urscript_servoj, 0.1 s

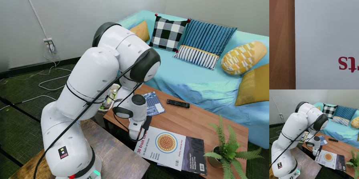R joints -22 37 22 -150 57 196 56, 344 -59 13, 2 -1 -100, -96 -28 -1, 82. Camera -26 -309 887, 55 42 -73, 60 -80 -1
servoj([-0.3884, 0.6541, 0.3901, -2.6121, 1.0013, 3.4172, 0.9851])
rq_move(2)

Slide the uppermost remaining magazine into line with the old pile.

servoj([-0.3623, 0.6362, 0.3354, -2.6033, 1.0144, 3.3721, 0.9629])
rq_move(0)
